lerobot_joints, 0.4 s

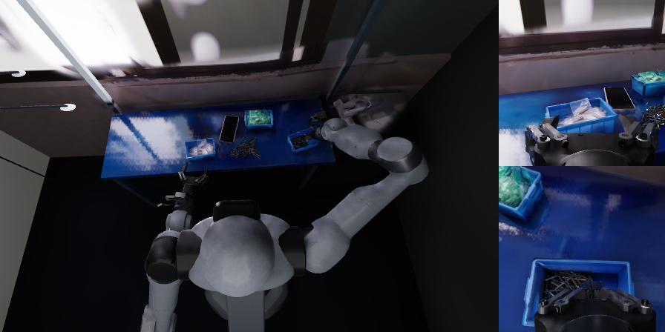R joints 57 43 -128 88 115 -22 -6, 575 -337 45, 40 16 -90, 36 -93 0, 3. L joints 101 -77 -34 -130 -10 15 2, 416 205 106, 95 -16 -25, -17 -98 -1, 90. Camera -39 -19 1201, 37 -2 -93, -4 -100 0
{"right_j1.pos": 57.2, "right_j2.pos": 42.8, "right_j3.pos": -127.9, "right_j4.pos": 87.9, "right_j5.pos": 114.6, "right_j6.pos": -22.0, "right_j7.pos": -6.3, "right_grip.pos": 3, "left_j1.pos": 101.0, "left_j2.pos": -76.8, "left_j3.pos": -33.9, "left_j4.pos": -130.0, "left_j5.pos": -10.3, "left_j6.pos": 14.5, "left_j7.pos": 2.1, "left_grip.pos": 100}

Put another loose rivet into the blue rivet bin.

{"right_j1.pos": 55.3, "right_j2.pos": 42.9, "right_j3.pos": -127.7, "right_j4.pos": 86.1, "right_j5.pos": 115.4, "right_j6.pos": -21.1, "right_j7.pos": -6.4, "right_grip.pos": 0, "left_j1.pos": 101.0, "left_j2.pos": -76.8, "left_j3.pos": -33.9, "left_j4.pos": -130.0, "left_j5.pos": -10.3, "left_j6.pos": 14.5, "left_j7.pos": 2.1, "left_grip.pos": 100}
